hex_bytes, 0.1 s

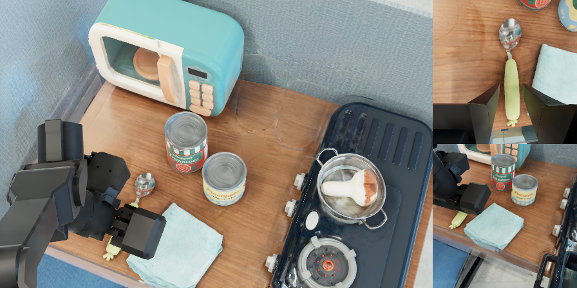R -145 829 317, 26 94 23, 91 -15 -39, 32. Camera 850, 0 88 48, 100 0 0

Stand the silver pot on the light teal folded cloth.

8017FE7FB80E7FE7F8A0A
